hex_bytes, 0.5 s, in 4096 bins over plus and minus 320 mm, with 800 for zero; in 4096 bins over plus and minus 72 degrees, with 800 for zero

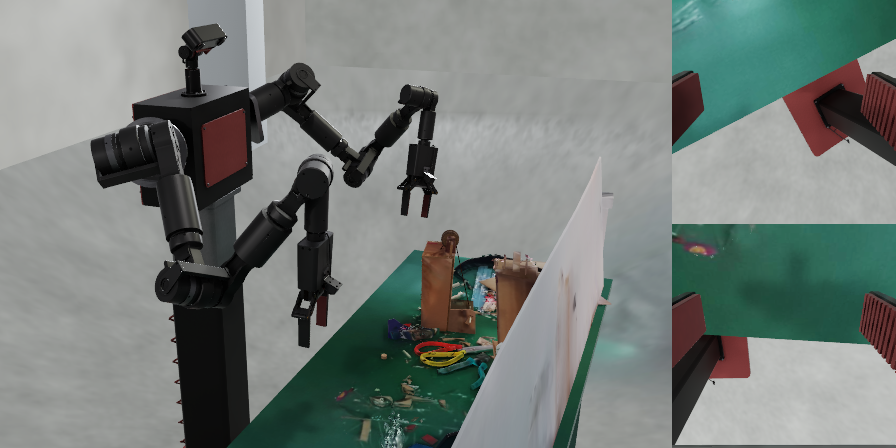R -48 736 1339, -4 100 1, -35 -1 -94, 86. L 238 743 2098, -13 95 -29, -72 -29 -63, 86. Camera 948, 0 34 94, 100 0 0

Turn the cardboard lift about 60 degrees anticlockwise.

8008008008008008000009DE89C8D96B18F6A36000
